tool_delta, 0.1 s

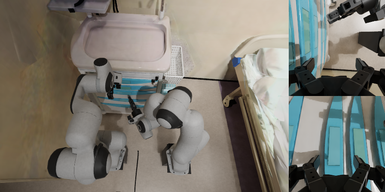R -94 1076 538, -45 -7 89, 0 -100 -8, 70. L -201 933 520, 3 100 1, -2 1 -100, 85. Camera 1250, 2 88 47, 100 -2 0

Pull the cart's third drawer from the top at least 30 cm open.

R496498507500500500501
